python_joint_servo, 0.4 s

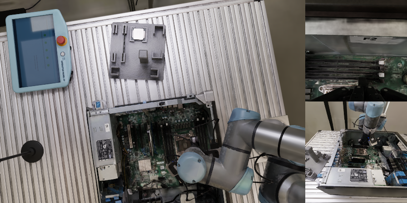R joints 63 -100 142 -120 -94 -24, 286 -16 47, -21 1 -98, 5 100 0, 0. Camera 424 -163 1088, -1 -6 -100, -98 19 0
arm.servo_j([1.105, -1.747, 2.470, -2.092, -1.640, -0.417])
arm.gripper.move(0.000)

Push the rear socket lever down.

arm.servo_j([1.108, -1.731, 2.479, -2.116, -1.639, -0.415])
